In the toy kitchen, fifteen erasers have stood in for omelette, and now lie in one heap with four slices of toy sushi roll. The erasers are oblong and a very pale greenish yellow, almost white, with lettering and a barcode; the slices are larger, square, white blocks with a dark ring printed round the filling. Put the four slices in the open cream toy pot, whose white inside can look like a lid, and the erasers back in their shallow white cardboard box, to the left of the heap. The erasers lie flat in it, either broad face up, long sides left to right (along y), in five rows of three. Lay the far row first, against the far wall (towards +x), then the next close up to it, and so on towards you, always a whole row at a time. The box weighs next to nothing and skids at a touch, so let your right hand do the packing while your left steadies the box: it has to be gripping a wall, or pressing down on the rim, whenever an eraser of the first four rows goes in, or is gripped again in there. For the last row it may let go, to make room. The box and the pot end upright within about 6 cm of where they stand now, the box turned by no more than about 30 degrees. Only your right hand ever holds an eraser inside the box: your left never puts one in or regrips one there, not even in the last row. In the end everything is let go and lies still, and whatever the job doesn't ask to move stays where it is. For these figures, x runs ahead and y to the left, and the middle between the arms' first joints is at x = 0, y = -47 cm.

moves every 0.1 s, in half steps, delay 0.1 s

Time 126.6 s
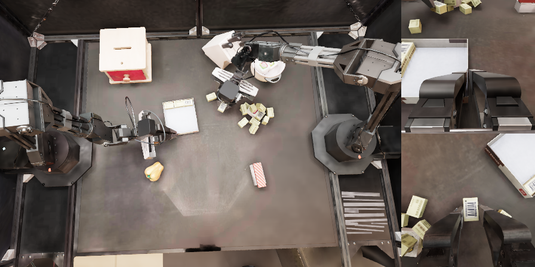C577 R518714323468583454414494550019 L481718302590542513485501599001

R427486479512540503490
R427490483510542504490
R425488487510542506490
R420486488510542508490
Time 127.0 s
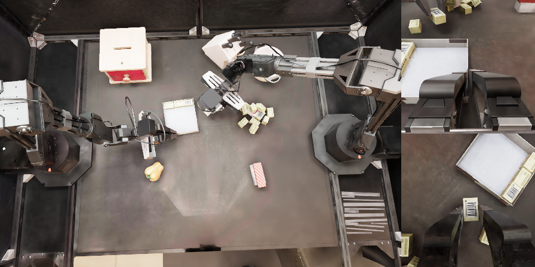C577 R506713320458585469429491570019 L481718302590542513485501599001

R418488488508542508490
R418488488506542510490
R418486488506542510490
R422480493505540512490
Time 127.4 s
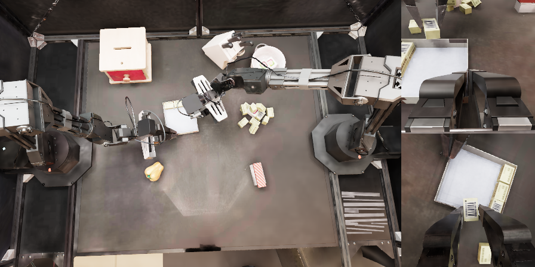C577 R494712318449585485452486587019 L481718302590542513485501599001

R430478497507534514490
R444480501507524514490
R454488508505516512490
R461496512504512510490
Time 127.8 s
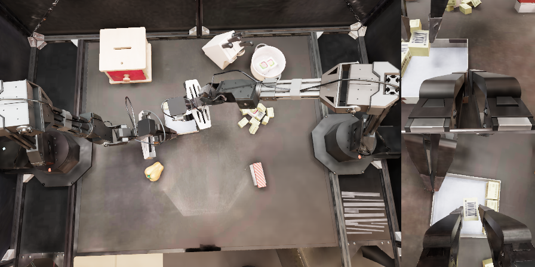C577 R484711317443582499472482594019 L481718302590542513485501599001

R467500515504512508490
R470498509504510506490
R472496505504506506490
R472494503502504508490
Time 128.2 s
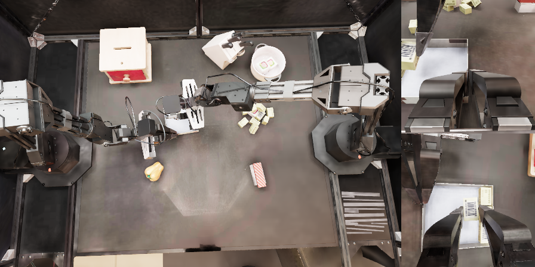C577 R480712319441581504479480596019 L481718302590542513485501599001

R474494507502506508490
R474494507502506508490
R478492503502504506490
R484490501502502506490
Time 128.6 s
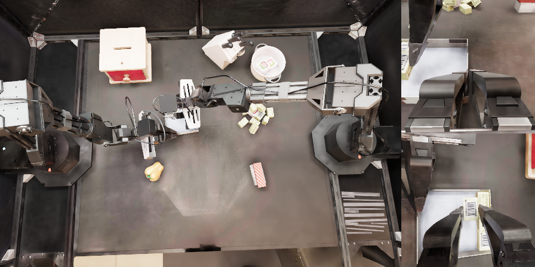C577 R477714321440580506483479596019 L481718302590542513485501599001

R486488499
R488488497
R488488497
R488486497
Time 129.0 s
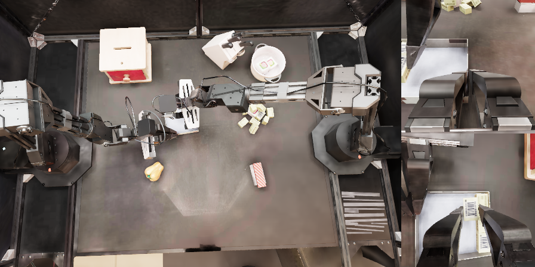C577 R476714321440579507483479596019 L481718302590542513485501599001

R490490498
R496494498
R498496500
R498496500
